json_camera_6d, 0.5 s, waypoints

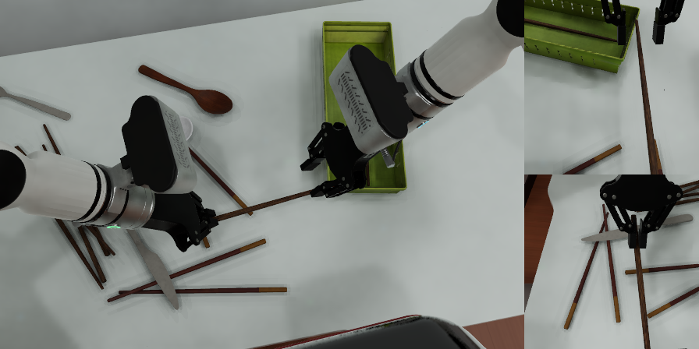R 70 2 690, -49 46 74, -30 -89 35, 31. L -71 58 699, 48 19 86, 30 88 -37, 6. Camera 781, 0 -38 -92
{"right": {"position": [0.070, 0.002, 0.690], "rotation": [-0.820, 0.057, -0.569, -0.303, -0.887, 0.349], "gripper": 0.031}, "left": {"position": [-0.071, 0.058, 0.699], "rotation": [0.824, -0.435, -0.362, 0.303, 0.879, -0.368], "gripper": 0.006}}

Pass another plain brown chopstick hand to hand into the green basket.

{"right": {"position": [0.050, 0.020, 0.712], "rotation": [-0.824, 0.051, -0.564, -0.300, -0.884, 0.358], "gripper": 0.032}, "left": {"position": [-0.070, 0.057, 0.698], "rotation": [0.824, -0.434, -0.363, 0.301, 0.880, -0.368], "gripper": 0.000}}
